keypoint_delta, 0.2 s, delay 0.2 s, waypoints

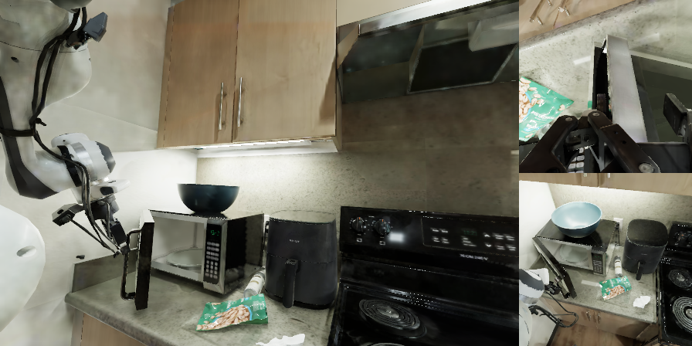R -405 191 646, 30 90 31, -71 -1 71, 59. Camera 391, 0 -8 100, 100 -4 0

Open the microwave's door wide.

R501499499501499502508501496
